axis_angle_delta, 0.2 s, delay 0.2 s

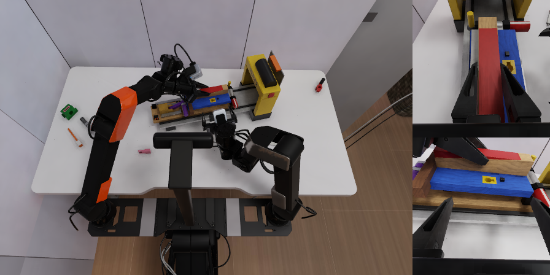R 336 -95 110, 97 18 -18, 21 -97 13, 97. L 420 -61 128, 20 -85 -48, -97 -23 0, 26. Camera -178 -37 896, 46 -2 -89, -1 -100 2

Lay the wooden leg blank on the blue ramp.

right position: 0.0 0.0 0.0; gripper: 9.6
left position: 0.0 0.0 -0.2; rotation: 0.07 0.64 -0.77 0.1; gripper: 4.0
